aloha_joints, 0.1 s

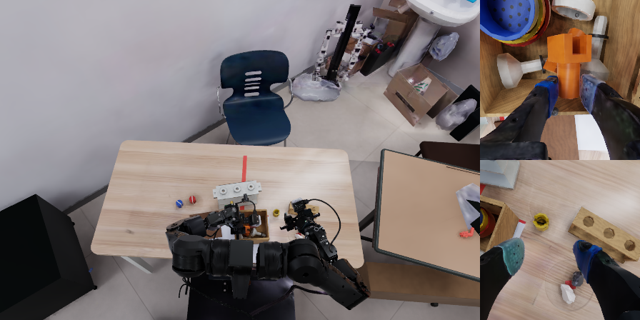R joints -29 52 -3 115 42 -1 -30, 255 -187 166, 65 28 -71, 39 -92 0, 44. L joints -32 -22 71 86 -31 -24 67, 209 22 59, 1 -17 -98, -100 -10 1, 19. Camera -176 15 1324, 50 2 -86, 4 -100 1
[-0.561, -0.386, 1.247, 1.498, -0.546, -0.421, 1.162, 0.20, -0.503, 0.907, -0.045, 2.012, 0.726, -0.019, -0.517, 0.47]

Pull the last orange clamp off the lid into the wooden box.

[-0.553, -0.392, 1.245, 1.506, -0.532, -0.419, 1.157, 0.36, -0.503, 0.907, -0.045, 2.012, 0.726, -0.019, -0.517, 0.48]
